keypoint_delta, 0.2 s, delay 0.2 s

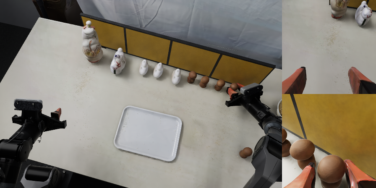R 405 934 475, -32 41 85, 94 1 35, 42. L -311 757 299, 6 66 75, 99 2 -10, 57. Camera 985, 0 90 43, 100 0 0

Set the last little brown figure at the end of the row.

R499501501487498496510500505 L500500500504500500495500501
